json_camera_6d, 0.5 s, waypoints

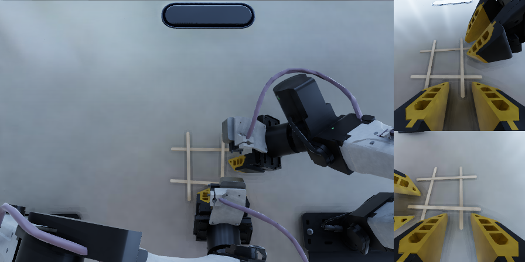R 74 38 701, -73 20 66, 0 -95 30, 38. L 45 124 679, 0 -59 81, 100 4 3, 38. Camera 699, 1 -28 -96
{"right": {"position": [0.074, 0.038, 0.701], "rotation": [-0.688, -0.217, -0.693, 0.002, -0.955, 0.298], "gripper": 0.038}, "left": {"position": [0.045, 0.124, 0.679], "rotation": [0.053, -0.805, -0.590, 0.999, 0.043, 0.031], "gripper": 0.038}}

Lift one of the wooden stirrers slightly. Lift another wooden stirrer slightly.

{"right": {"position": [0.081, 0.044, 0.714], "rotation": [-0.715, -0.213, -0.666, 0.006, -0.954, 0.299], "gripper": 0.038}, "left": {"position": [0.041, 0.128, 0.692], "rotation": [0.044, -0.799, -0.600, 0.999, 0.040, 0.020], "gripper": 0.038}}
